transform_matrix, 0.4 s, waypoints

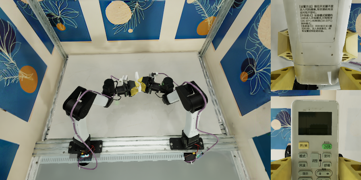R 357 -30 151, 29 96 2, 1 2 -100, 54. L 322 -19 152, 18 -98 -4, 1 -4 100, 53. Camera -176 3 956, 51 -1 -86, -3 -100 -1
right matrix: 0.957 0.007 0.290 0.357 -0.290 0.021 0.957 -0.030 0.001 -1.000 0.022 0.151; gripper: 0.054
left matrix: 0.984 0.007 0.177 0.322 0.177 -0.041 -0.983 -0.019 0.000 0.999 -0.042 0.152; gripper: 0.053

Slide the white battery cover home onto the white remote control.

right matrix: 0.958 0.008 0.287 0.356 -0.288 0.022 0.958 -0.029 0.002 -1.000 0.023 0.152; gripper: 0.013
left matrix: 0.984 0.007 0.179 0.322 0.179 -0.041 -0.983 -0.019 0.000 0.999 -0.042 0.152; gripper: 0.018
